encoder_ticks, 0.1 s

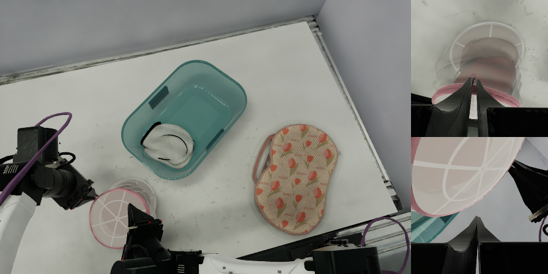R joints 78 110 75 -8 32 -97, 225 154 145, 66 48 -59, 5 74 67, 0. L joints -7 95 75 -63 0 -41, 291 250 118, 12 -1 -99, 56 -82 8, 9. Camera 141 -3 792, 32 -8 -94, -25 -97 0
2938,3305,2902,1954,2414,940,0,1964,3126,2896,1330,2053,1585,9

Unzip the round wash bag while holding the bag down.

2938,3305,2905,1954,2413,939,0,1908,3201,2989,1378,2115,1835,0
